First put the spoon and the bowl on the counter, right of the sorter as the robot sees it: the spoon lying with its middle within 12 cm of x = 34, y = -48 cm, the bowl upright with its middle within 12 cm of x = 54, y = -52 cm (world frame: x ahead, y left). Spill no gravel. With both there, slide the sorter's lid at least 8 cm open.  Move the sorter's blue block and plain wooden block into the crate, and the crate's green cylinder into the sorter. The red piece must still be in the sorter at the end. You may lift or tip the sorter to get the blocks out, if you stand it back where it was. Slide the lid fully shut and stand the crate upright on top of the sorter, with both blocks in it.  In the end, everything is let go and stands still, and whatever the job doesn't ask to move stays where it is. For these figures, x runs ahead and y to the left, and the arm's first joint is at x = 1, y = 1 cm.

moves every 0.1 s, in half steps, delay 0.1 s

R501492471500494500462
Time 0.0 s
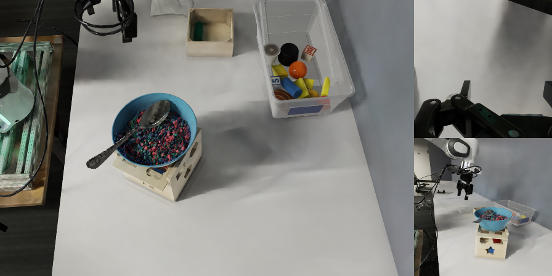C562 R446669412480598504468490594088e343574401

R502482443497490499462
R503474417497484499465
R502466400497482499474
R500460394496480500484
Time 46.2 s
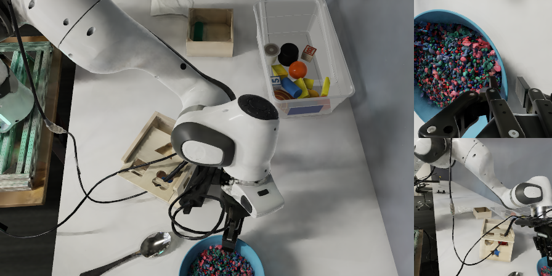C562 R508710295491590457527544586029e415609376

hold
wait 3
R505474513
R508446525
R499418544503488501471
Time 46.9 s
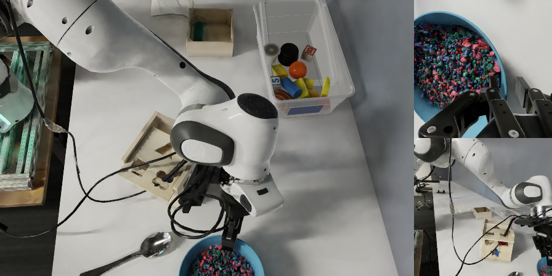C562 R508709296491590458527543586029e414608377

R488398559508476503471
R470404564511464506474
R454418562514458507483
R446434559515454509493
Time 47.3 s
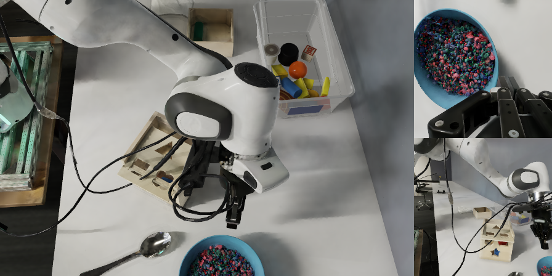C562 R508695304495591460515541590004e408600380

R443446556516452508500
R442454554516452508500
R444458553516452507500
R445464555515450505500
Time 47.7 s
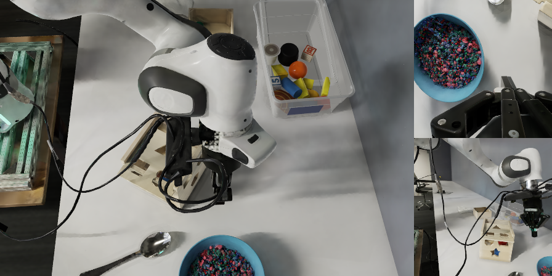C562 R501686313498594467490533594000e398590383

R447466556517450504500
R448472558516450502500
R447474556514452503500
R446478557514452503500
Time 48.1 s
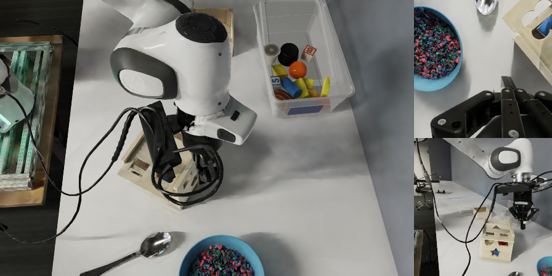C562 R492681324501597477462521590000e387582387

R446480557514452503500
R444482558514452503500
R443484556514452503500
R441486557515452505500
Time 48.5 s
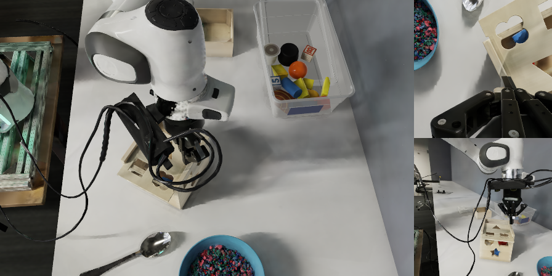C562 R485679332503599485442514580000e379579391

R441488557515452505500
R444494558515452505500
R447498554513454505500
R462498535510468503500
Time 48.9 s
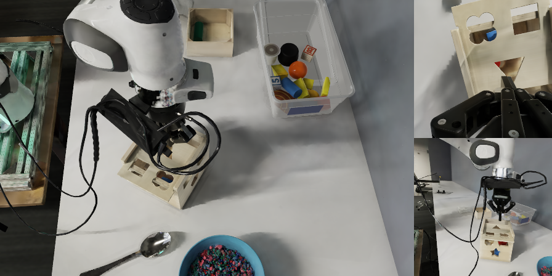C562 R475679344501600495421503561000e371576395

R473510524506476500500
R483520516504482498500
R487526512504484498500
R495526509504488498500
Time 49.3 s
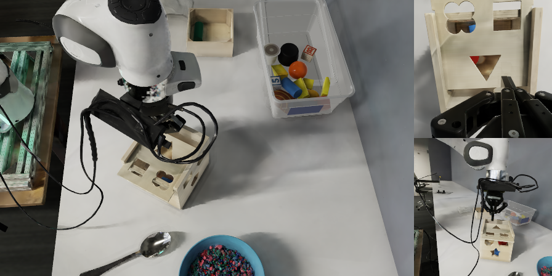C562 R470681349498600499415499552000e368575397

R504516500500494496500
R513512495500498494500
R520510490499500492500
R521512489497500493500
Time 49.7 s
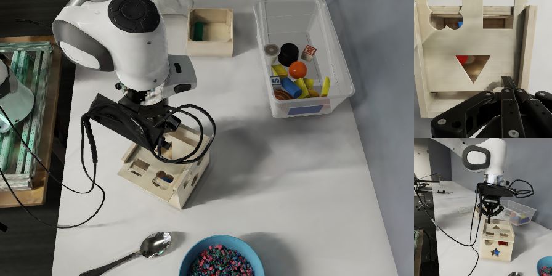C562 R467685351496600501412496548000e368575397

R523514486497500493500
R523518486497500493500
R524518486497500493500
R526514485497502493500
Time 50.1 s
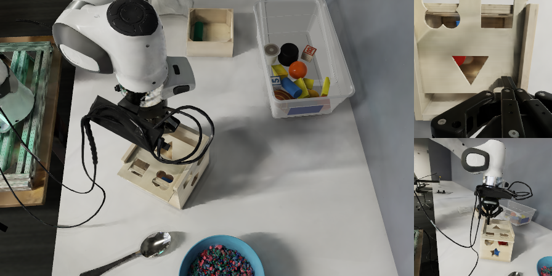C562 R466687351496600501412496547000e368575397

R526510485497502493500
R526510485497502493500
R526510485497502493500
R524510486498502494500
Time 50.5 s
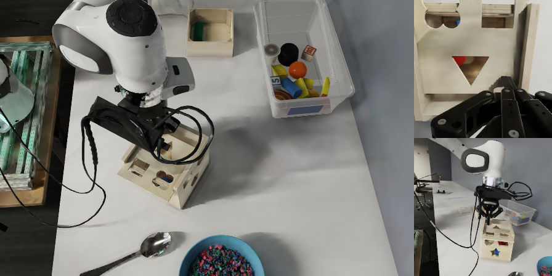C562 R467687351497600501412497547000e368575397

R524510486498502494500
R521510487
R517510489
R513510490
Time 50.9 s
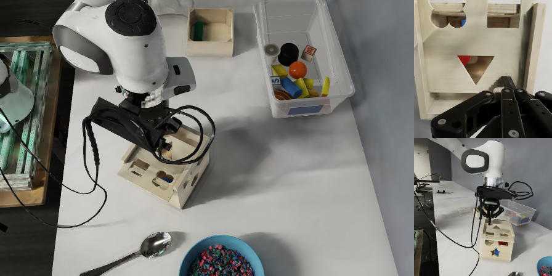C562 R468687351499600500412499547000e368575397

R513510490
R511510491
R511510491
R510510492
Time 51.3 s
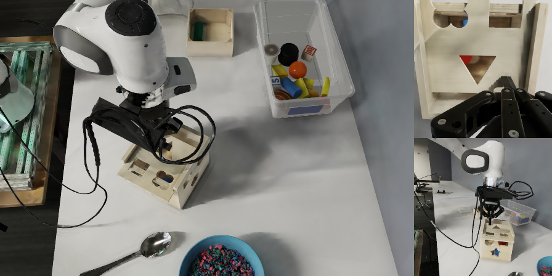C562 R468687350500600500412500547000e368575397

R510510492
R510512492
R510514492
R510514492
R510514492
R499514477
R490514461
R479514439
R471514425
R467514419
R465514421
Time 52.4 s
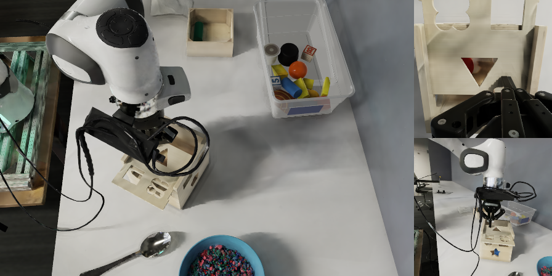C562 R465687344500600500412500548000e368575396

R475514439
R481514447
R484514455
R484514457
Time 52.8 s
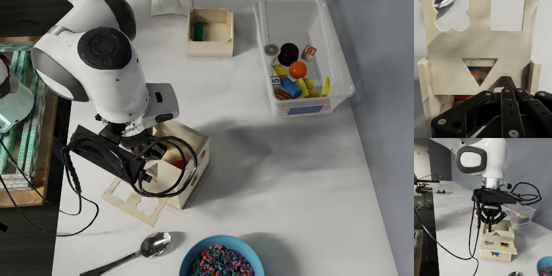C562 R461687335500600500412500548000e367575395

R485514459
R489514463
R491514467
R492514469
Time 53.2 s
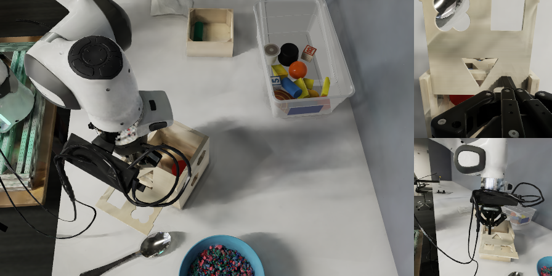C562 R459687332500600500412500548000e367575394

R492514469
R491514467
R492514469
R493514473
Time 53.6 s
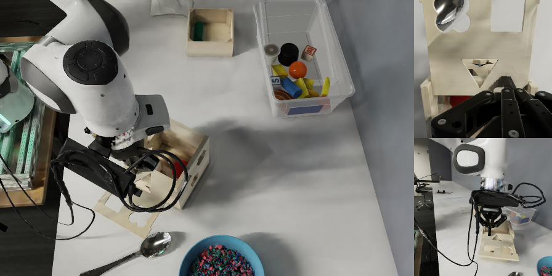C562 R458687330501600500412501548000e367575394

R496514476
R497514477
R498514479
R498514479
R498514479
R496514480
R496514480
R498500484509500496500
R499486487520500492500
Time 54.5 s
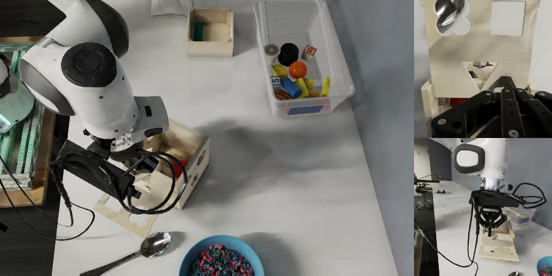C562 R458687329501600500412501547000e367575394

R500468494533500484500
R501450502540500481500
R501444513544500480500
R498446522545500477500
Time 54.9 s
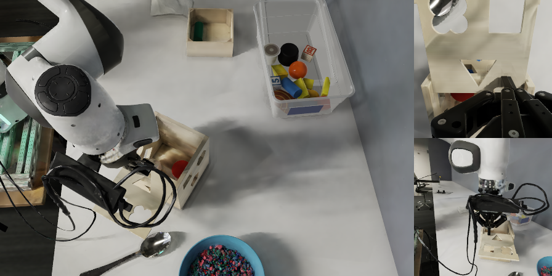C562 R457685330509598515412501548000e366575393

R493460531541498479540
R490472532534498484540
R489480531527496487538
R489484526523498488528
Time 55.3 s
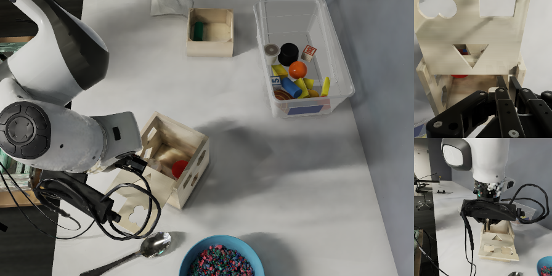C562 R457681335519592534413500549016e365575392

R491486521518498491520
R488488518517498493511
R488486518515498494500
R488486518517498493500
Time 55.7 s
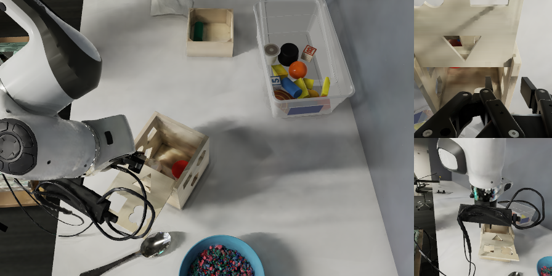C562 R456681338523588541413500549040e365575391

R488486518516498491500
R488486513512498493500
R490486506509498496500
R491486504506498498500
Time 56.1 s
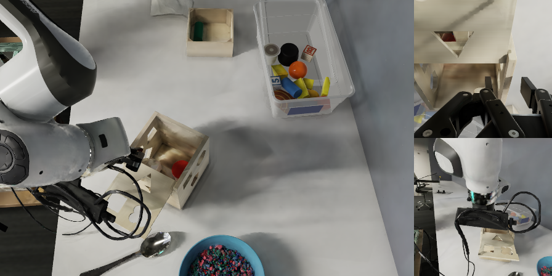C562 R456682340526585546413500549040e364575391

R494484502
R494484502
R494484502
R496484500
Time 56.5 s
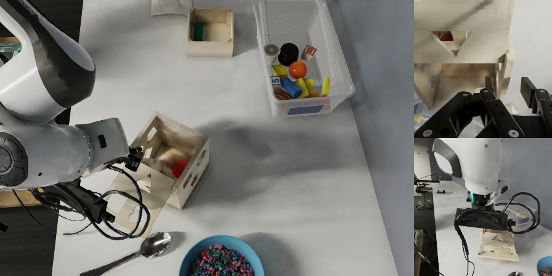C562 R455682341526584547413500549040e364575391

R497486499
R499486498
R500490500
R500494500
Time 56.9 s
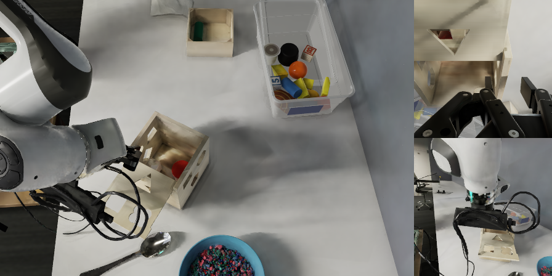C562 R455680341526584548412500548040e364575391

hold
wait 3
R505522513
R512540525
R519558535
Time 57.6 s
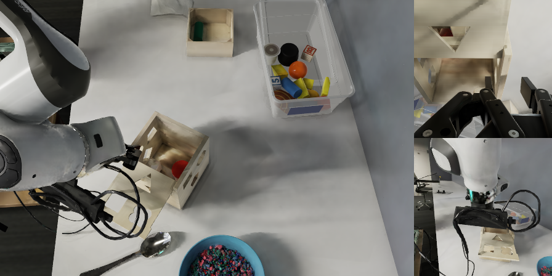C562 R455680341526583548412500548040e364575391

R525570540
R524562527
R522560521
R521554515
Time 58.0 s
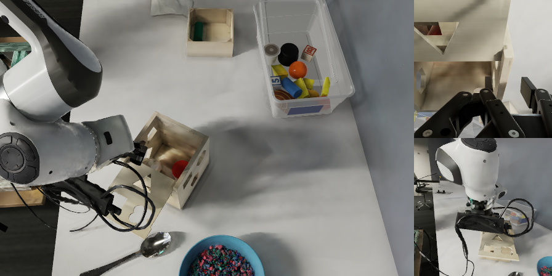C562 R456686346526583550412498548040e365575391

R519550516
R519544514
R518540512
R516538508
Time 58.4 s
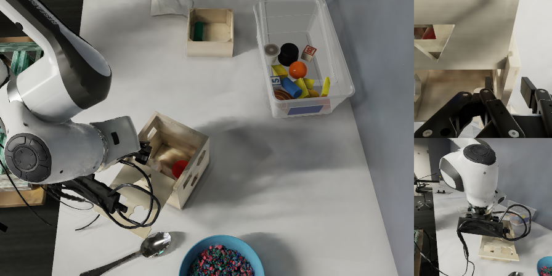C562 R458691349526583550412498548040e367575390

R514536507
R514536507
R515536509
R515534509
